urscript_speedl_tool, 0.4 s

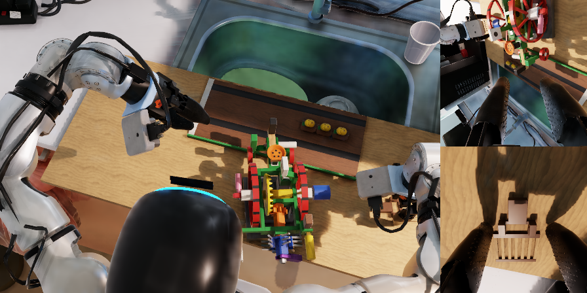R 319 825 326, -1 100 0, 0 0 100, 55. L -39 629 383, 71 70 -6, -69 71 17, 32. Camera 860, 0 88 47, 100 0 0

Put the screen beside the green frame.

speedl(in_tool([-0.001, 0.000, -0.001, 0.00, 0.01, 0.01]), a=5) # right
rq_move(255) # right
speedl(in_tool([0.000, 0.000, 0.000, 0.00, 0.00, 0.00]), a=5) # left
rq_move(150) # left
